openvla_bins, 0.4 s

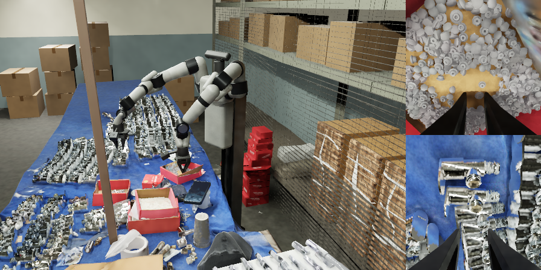R -443 63 1913, 1 94 33, -100 -1 5, 29. L -98 180 1805, 1 94 35, -16 -34 93, 18. Base. Camera 808, 0 -94 -34

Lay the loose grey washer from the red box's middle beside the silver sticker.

128 128 128 128 128 128 81 128 128 128 128 128 129 15 128 128 128
